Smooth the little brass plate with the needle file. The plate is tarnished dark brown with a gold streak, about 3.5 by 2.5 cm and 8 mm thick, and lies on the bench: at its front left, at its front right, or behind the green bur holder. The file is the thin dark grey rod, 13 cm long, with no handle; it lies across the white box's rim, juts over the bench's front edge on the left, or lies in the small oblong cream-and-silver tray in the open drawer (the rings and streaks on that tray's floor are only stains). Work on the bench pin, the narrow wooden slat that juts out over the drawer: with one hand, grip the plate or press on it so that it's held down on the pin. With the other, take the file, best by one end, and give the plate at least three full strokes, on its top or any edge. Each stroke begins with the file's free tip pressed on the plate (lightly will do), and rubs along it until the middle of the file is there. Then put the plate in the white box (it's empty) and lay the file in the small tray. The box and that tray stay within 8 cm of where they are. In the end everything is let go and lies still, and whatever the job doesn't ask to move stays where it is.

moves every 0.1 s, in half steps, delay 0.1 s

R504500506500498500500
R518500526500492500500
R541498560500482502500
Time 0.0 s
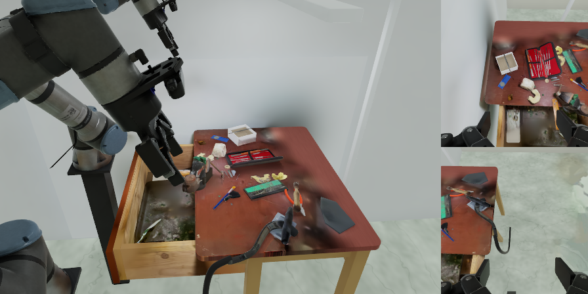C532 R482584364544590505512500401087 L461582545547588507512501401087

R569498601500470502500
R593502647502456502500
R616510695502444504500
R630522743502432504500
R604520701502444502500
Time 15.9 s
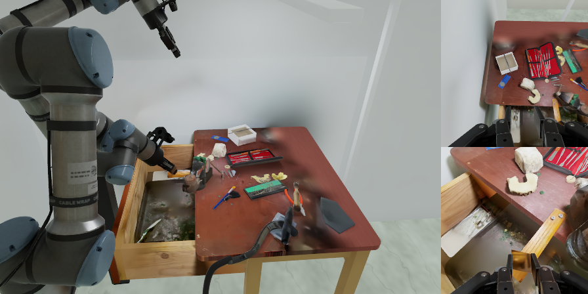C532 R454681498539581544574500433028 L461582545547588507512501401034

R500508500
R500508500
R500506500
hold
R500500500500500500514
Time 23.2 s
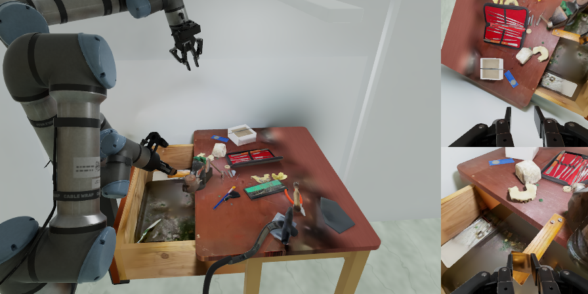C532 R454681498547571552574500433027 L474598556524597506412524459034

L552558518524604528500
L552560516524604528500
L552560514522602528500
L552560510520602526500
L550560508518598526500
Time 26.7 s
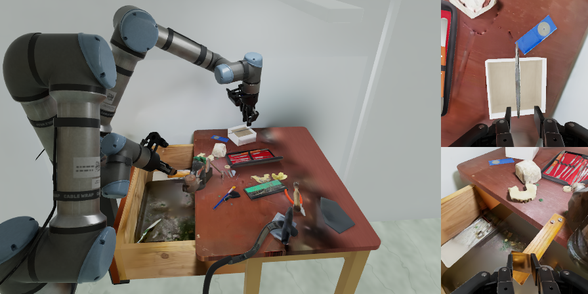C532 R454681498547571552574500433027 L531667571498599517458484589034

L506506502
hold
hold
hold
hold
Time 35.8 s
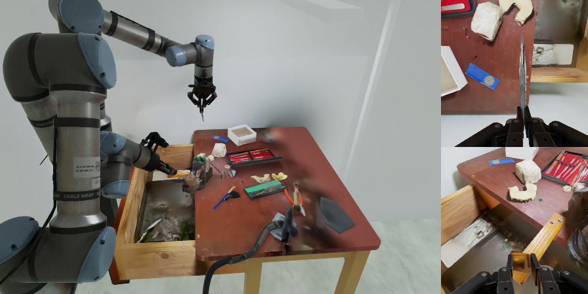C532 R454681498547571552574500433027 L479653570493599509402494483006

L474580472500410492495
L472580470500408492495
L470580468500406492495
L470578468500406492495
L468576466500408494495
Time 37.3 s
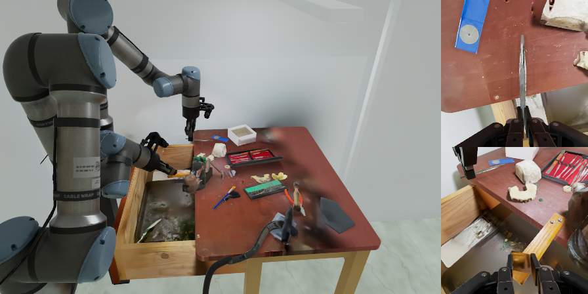C532 R454681498547571552574500433027 L466682557495600501487500401006

L492514492500482500495
L494510494500490500495
L496506496
L498504498
hold
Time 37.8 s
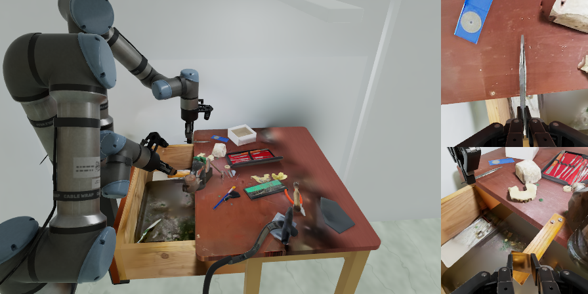C532 R454681498547571552574500433027 L465683555495600501497500400006

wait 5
L502504500
L504508500
L504508500
L506510500
L506510500
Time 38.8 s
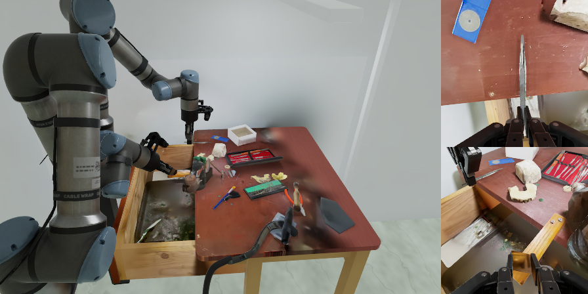C532 R454681498547571552574500433027 L465685555495600500497500400006

L506510500
L506508500
L504508500
L504508500
L502504500
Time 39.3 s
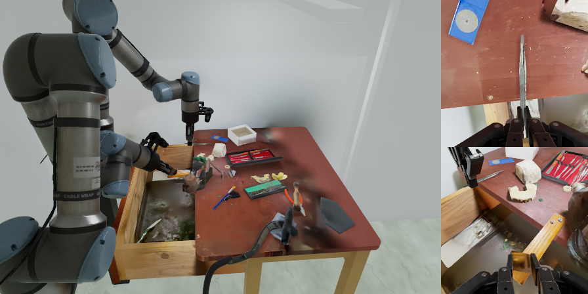C532 R454681498547571552574500433027 L465686555495600500497500400006

L502504500
L500502500500500500514
L500500500500500500512
L500500500500500500512
L500500500500500500512
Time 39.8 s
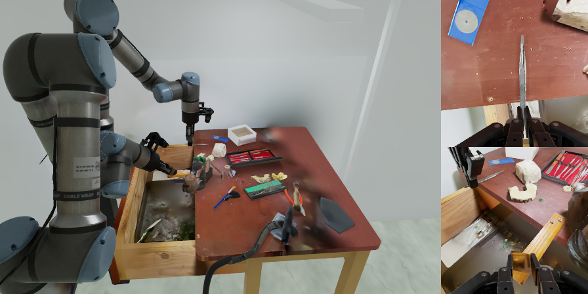C532 R454681498547571552574500433027 L466687555495600501497500400008

L500500500500500500509
hold
hold
hold
hold
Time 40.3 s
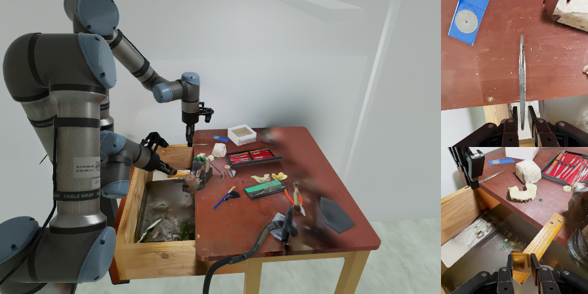C532 R454681498547571552574500433027 L466687555495600500497500400017

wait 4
L500500500500500492500
L500502500498500484500
L500502500498500470500
L500502502498500460500
L500500502500500464500
L500500502500500460500
L498500502500500458500
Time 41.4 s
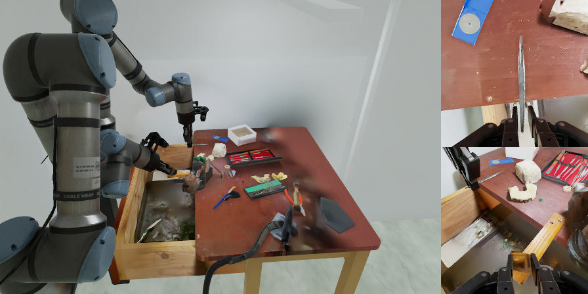C532 R454681498547571552574500433027 L466687555509600499497499400017

L498500502500500466500
L498500502500500460500
L498498502500500458500
L500498502500500464500
L498498502500500462500
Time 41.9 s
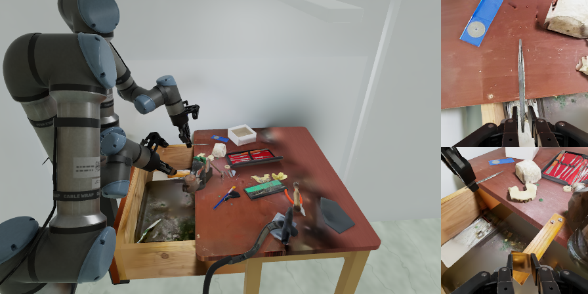C532 R454681498547571552574500433027 L466688555529596499497500400017

L498500500500500458500
L498500500500498466500
L498500500500498466500
L498500502500498468500
L498500502500500476500
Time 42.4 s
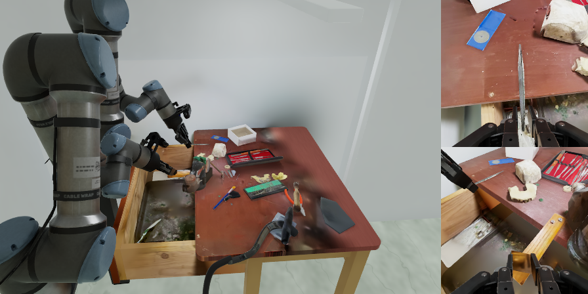C532 R454681498547571552574500433027 L466688555547588498497500400017

L500498502500500484500
L500498502500500490500
hold
hold
hold
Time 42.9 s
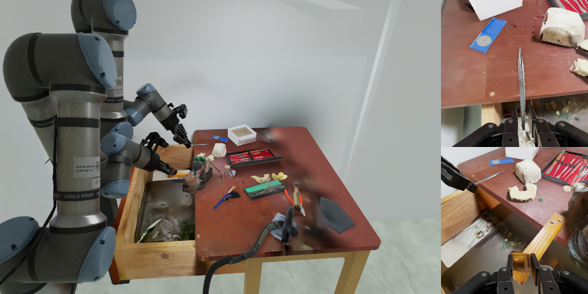C532 R454681498547571552574500433027 L466688555554584498497500400017

hold
hold
hold
hold
L500500498500500500483
L500500498500500500483
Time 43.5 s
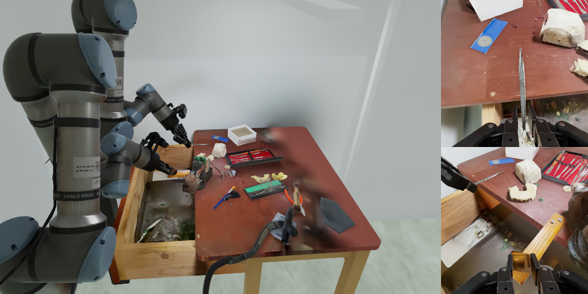C532 R454681498547571552574500433027 L466688555555584498498500400017

L500500498500500500483
hold
L500500500500500500490
L500500500500500500495
L500500500500500500495
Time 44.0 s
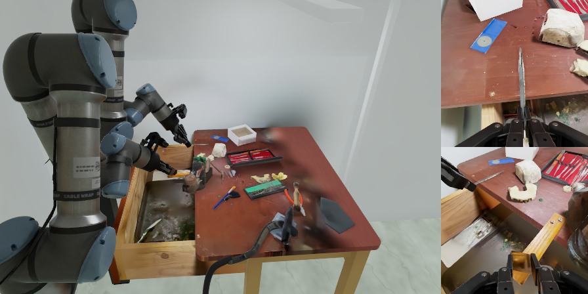C532 R454681498547571552574500433027 L466688555555584498498500400005

L500500500500500500495
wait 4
L500496500
L500492500
L494478496500506500495
L488464492502510500495
L474450480502520500495
L464438470504530498495
L454432462504538498495
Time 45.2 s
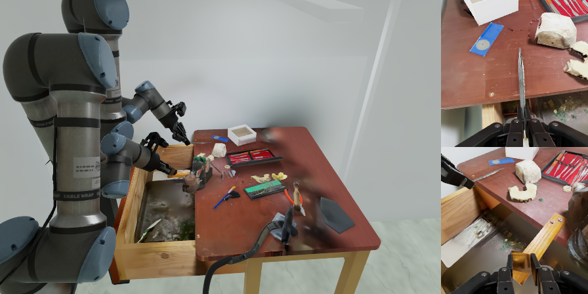C532 R454681498547571552574500433027 L464684554555584497493500400005

L448428456504544496495
L452438460502540496495
L458448464502534496495
L472462478502522498495
L484476486502514498495
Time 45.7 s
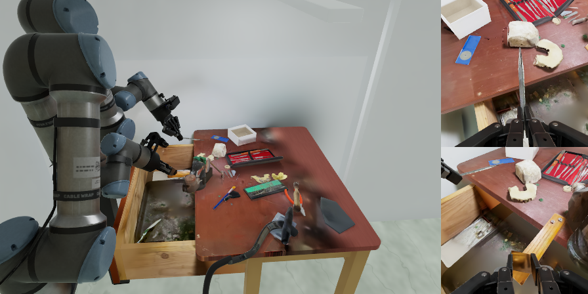C532 R454681498547571552574500433027 L457675548554583487474502404005

L492486494500506500495
L496492498
L500496500
hold
hold
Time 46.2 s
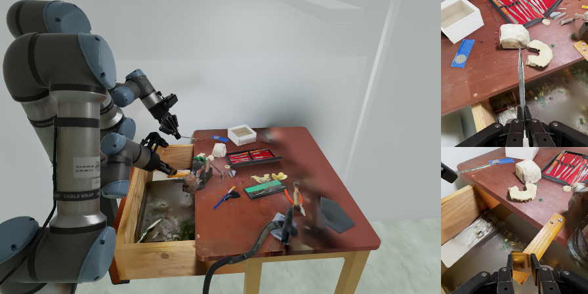C532 R454681498547571552574500433027 L455673547554583485470502405005

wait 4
L500500498502504500495
L502504492502514500495
L504508482504528502495
L506512470506544502495
L508518458508560502495
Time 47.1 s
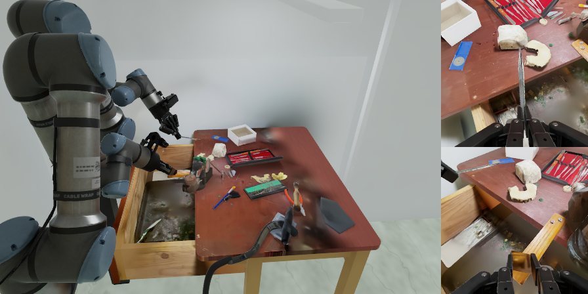C532 R454681498547571552574500433027 L456673546553583483465503406005

L510522448510576502495
L509528438510588500495
L509530432508598500495
L507532428508602498495
L505534426506604496495
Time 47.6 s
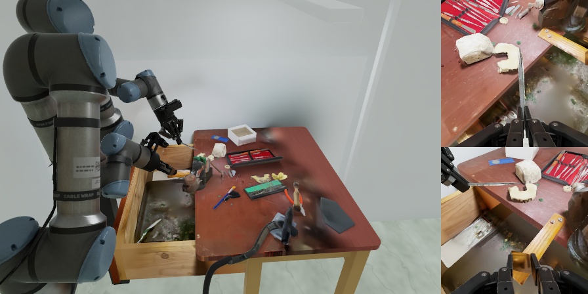C532 R454681498547571552574500433027 L457676539542585468432507427005

L503534428502602494495
L501532432500596492495
L499528438498586492495
L500524448498572492495
L498518462498554494495
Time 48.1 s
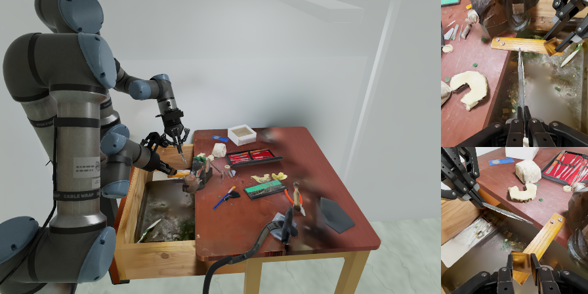C532 R454681498547571552574500433027 L458681528524585452405510470005

L498512474498534496495
L498506486498520498495
L498504492498510500495
L498502496
hold
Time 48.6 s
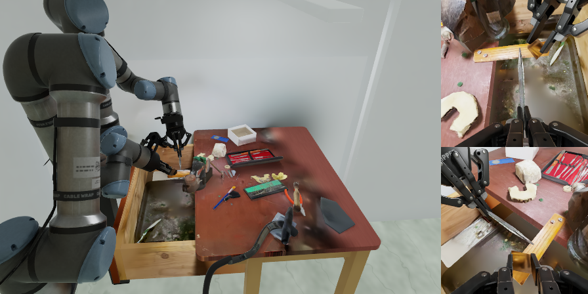C532 R454681498547571552574500433027 L458683524517584448401512488005

hold
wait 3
L500502498
R502504498 L500504496
R502504498 L498506492502498498495
R502504498 L498508490
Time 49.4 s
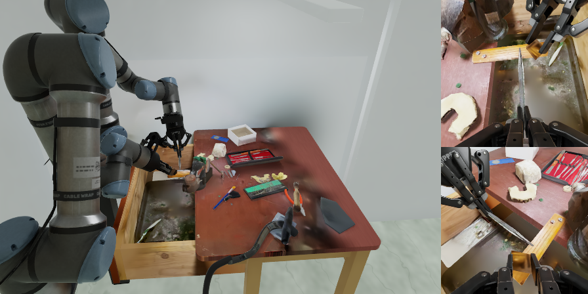C532 R454681498547571552574500433027 L457683524516584447401512489005

R502504498 L496508488
R500504498 L498506492
R500504498 L498506492
R500504498 L498504492
R500504498 L498506492
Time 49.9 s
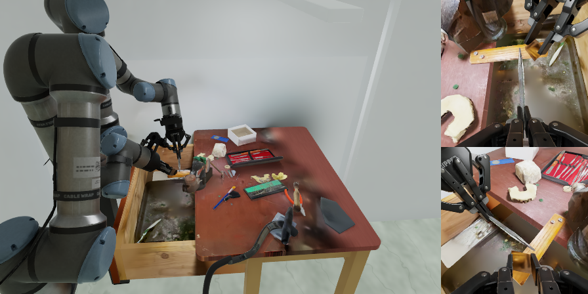C532 R454681499547571552574500433027 L457684523517584448401513489005

R500504498 L496506492
R500504498 L498504494
R500504498 L496504494502500500495
R500504498 L494502496
R500504498 L494502496
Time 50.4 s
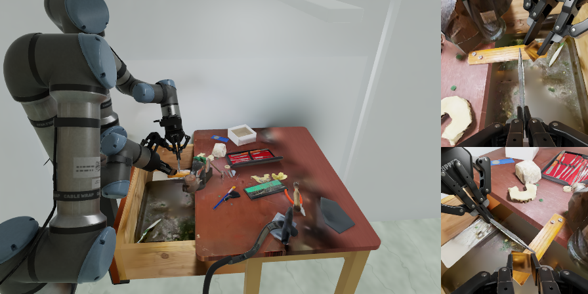C532 R454681499547571552574500433027 L457685522517584448401513489005

R500504498 L492500498
R500504498 L492500498
R500504498 L492500498
R500504498 L492500498
R500504498 L492500498
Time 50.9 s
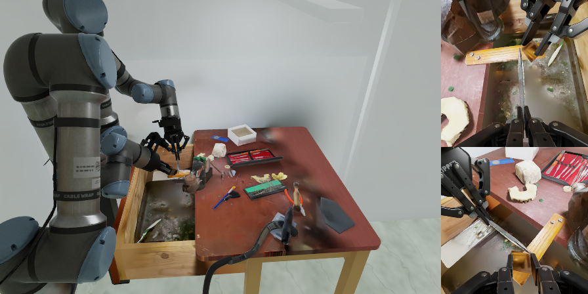C532 R454681499547571552574500433027 L456685522517584449401513489005

R500504498 L492500498
R500504498 L494500498
R500504498 L494500498
R500504498 L496500498
R500504498 L496502498
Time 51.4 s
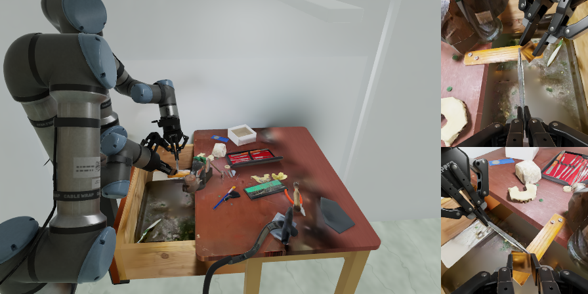C532 R454681499547571552574500433027 L455685522517584449401513489005

R500504498
R500504498
R500504498
R500504498
R500504498
R500504498 L502500488
R500504498 L504500476
R500504498 L506500466
R500504498 L506500456
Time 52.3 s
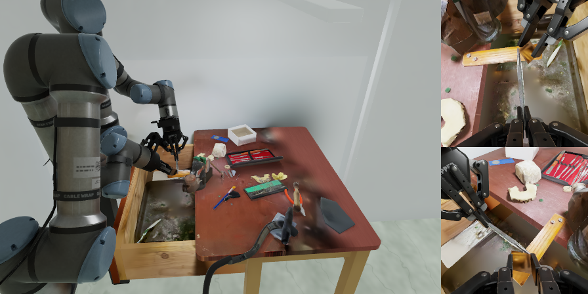C532 R454681499547571552574500433027 L455685521517584449401513489005

R500504498 L508500452
R500504498 L506500456
R500504498 L506500454
R500504498 L506500454
R500504498 L506500450
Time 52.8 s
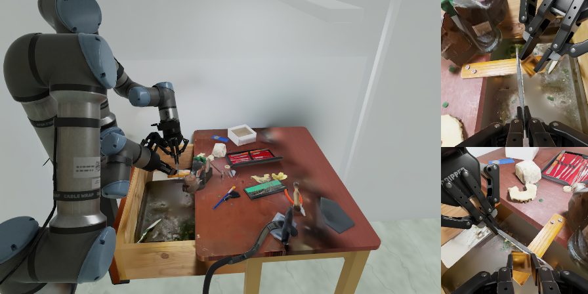C532 R454681499547571552574500433027 L456685514517584449402513489006

R500504498 L506500448
R500504498 L506500448
R500504498 L504500452
R500504498 L502502464
R500504498 L500502476
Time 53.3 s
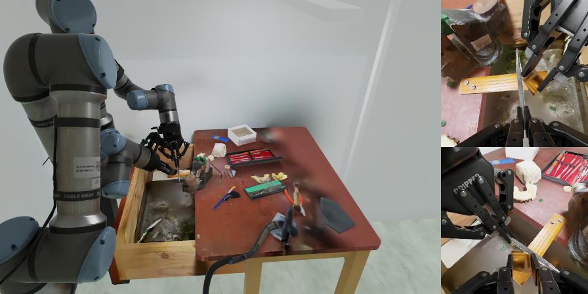C532 R454681499547571553574500433027 L457685508517584449402513489006

R500504496 L504502492
R500504496 L508502504
R500504496 L506502518
R500504496 L504502530
R500504496 L502500542
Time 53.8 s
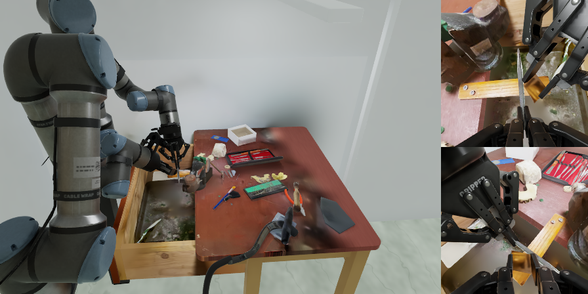C532 R454681499547571553574500433027 L457685506517584449401513489005

R500504496 L498500546
R500504498 L498500550
R500504498 L498500538
R500504498 L498500540
R500504496 L496500540
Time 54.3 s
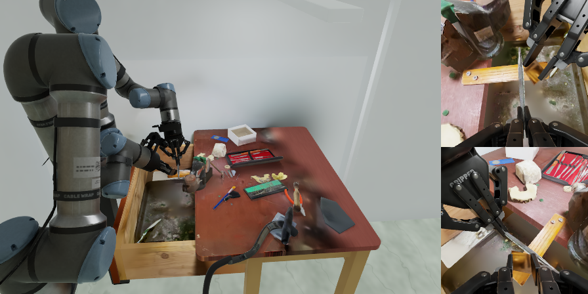C532 R454681499547571553574500433027 L457685513517584449401513489005

R500504496 L496500544
R500504496 L496500548
R500504496 L496498550
R500504496 L496498540
R500504498 L492498526
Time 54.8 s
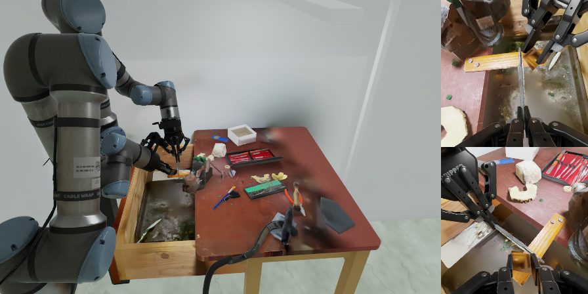C532 R454681499547571553574500433027 L456685519517584449401513489005

R500504498 L486500514
R500504498 L488500508
R500504496 L492500504
R500504496 L496500490
R500504496 L500500476
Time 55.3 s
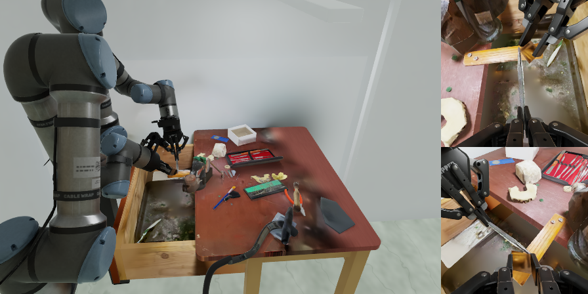C532 R454681499547571553574500433027 L455685521517584449401513489005

R500504496 L504500464
R500504496 L506500456
R502504498 L508500452
R502504498 L506500456
R502504498 L506500454
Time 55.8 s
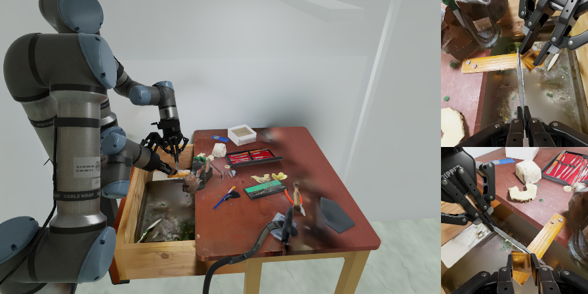C532 R454681499547571553574500433027 L455685517517584449401513489005

R500504498 L506500454
R500504498 L506500450
R500504496 L506500448
R500504496 L506500448
R500504496 L506500452
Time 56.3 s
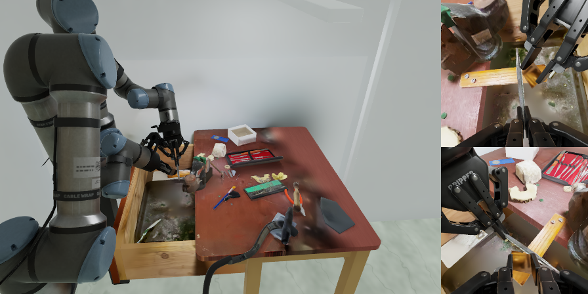C532 R454681499547571553574500433027 L456685510517584449402513489006

R500504496 L504502464
R502504496 L502502476
R502504498 L504502492
R502504498 L508502504
R502504498 L506502518
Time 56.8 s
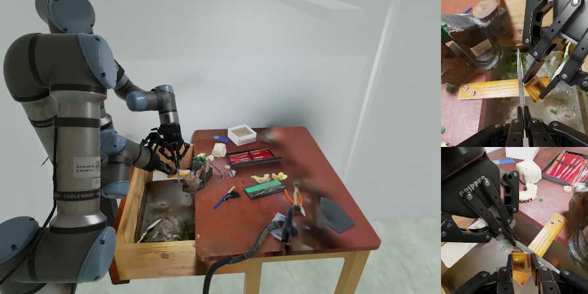C532 R454681499547571553574500433027 L457685506517584449402513489005

R502504496 L504502532
R502504496 L502500542
R500504496 L498500548
R500504496 L496500550
R500504496 L498500540
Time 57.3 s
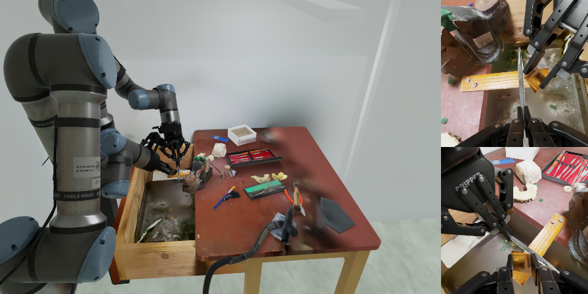C532 R454681499547571553574500433027 L457685510517584449401513489005

R500504496 L498500540
R500504496 L498500540
R502504496 L496500544
R502504496 L496498548
R502504496 L494498550
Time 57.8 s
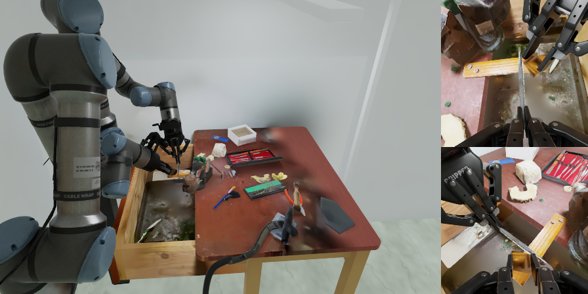C532 R454681499547571553574500433027 L457685516517584449401513489005

R500504496 L496498538
R500504496 L492500526
R500504496 L488500514
R500504496 L488500508
R500504496 L492500504
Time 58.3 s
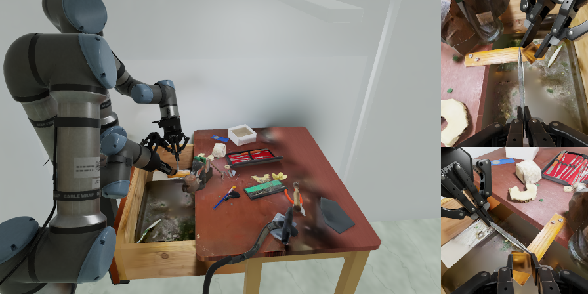C532 R454681499547571553574500433027 L455685521517584449401513489005

R502504496 L496500490
R502504496 L500500476
R502504496 L504500464
R500504496 L506500456
R500504496 L508500452
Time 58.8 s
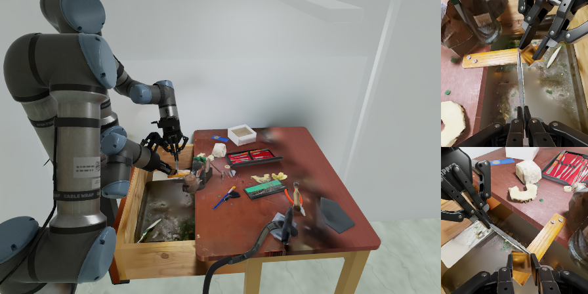C532 R454681499547571553574500433027 L455685519517584449401513489005

R500504496 L506500456
R500504496 L506500454
R500504496 L506500454
R502504496 L506500450
R502504496 L506500448
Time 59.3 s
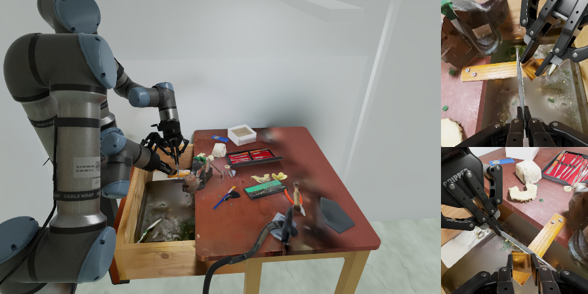C532 R454681499547571553574500433027 L456685513517584449402513489005

R502504496 L506500448
R502504496 L506500452
R502504496 L504502464
R502504496 L500502476
R502504496 L504502492
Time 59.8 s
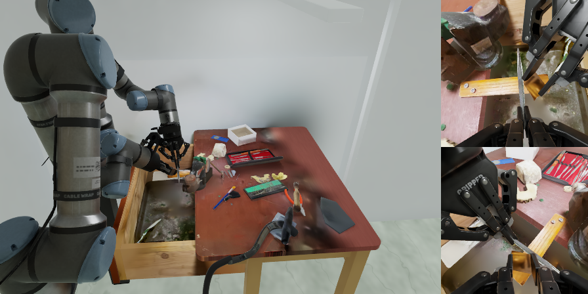C532 R454681499547571553575500433027 L457684506517584449402513489005

R502504496 L508502504
R502504496 L506502518
R502504496 L504502532
R502504496 L502500542
R500504496 L500500548
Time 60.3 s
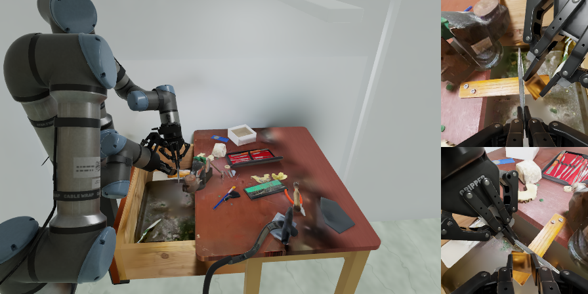C532 R454681499547571553574500433027 L458685508517584449401513489005

R500504496 L498500550
R500504496 L498500540
R500504496 L496500540
R500504496 L496500540
R502502498 L496500544
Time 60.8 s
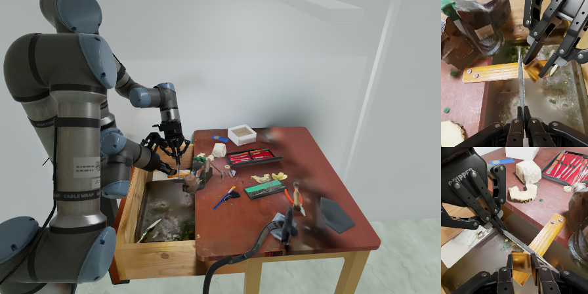C532 R454681499547571553574500433027 L457685514517584449401513489005

R500502498 L496498548
R500504498 L496498550
R500504498 L496498538
R500504496 L492500526
R500504496 L486500514
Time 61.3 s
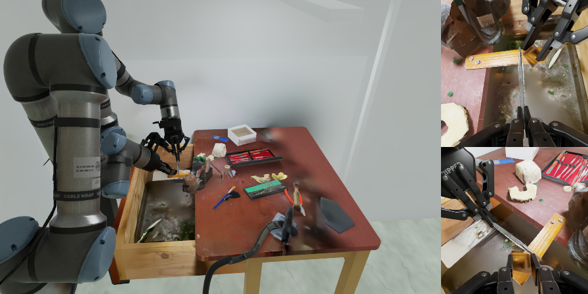C532 R454681499547571553574500433027 L456685520517584449401513489005

R500504496 L488500508
R500504496 L492500504
R500504496 L496500490
R500502498 L500500476
R500502498 L504500466
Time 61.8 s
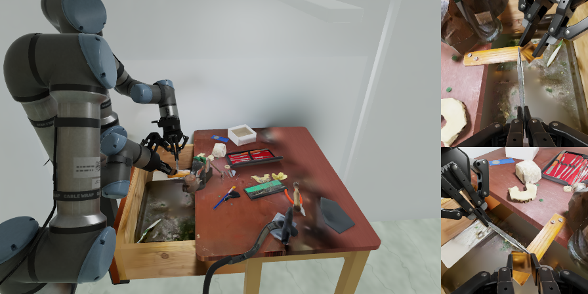C532 R454682499547571553574500433027 L455685521517584449401513489005

R500502498 L506500460
R500504496 L506500458
R500504496 L506500460
R500504496 L506500464
R500504498 L504500466
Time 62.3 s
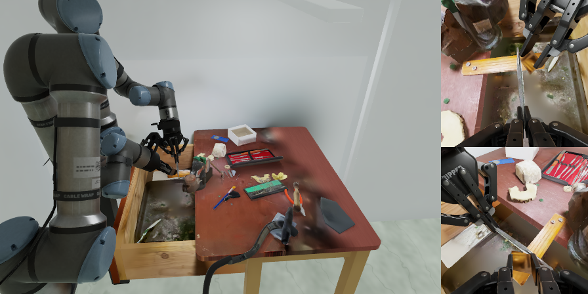C532 R454682499547571553574500433027 L456685516517584449402513489005

R500504498 L504500468
R500504498 L502500470
R500504498 L502500472
R500504498 L502500476
R502502498 L502502478
